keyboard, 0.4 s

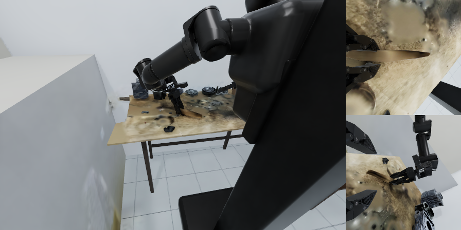R 331 369 864, -93 33 -17, 3 53 85, 84. L 60 523 838, 37 90 -22, -52 0 -86, 30. Camera 555, 0 55 83, 100 0 0

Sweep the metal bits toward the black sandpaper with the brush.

L> a13 s19 x11
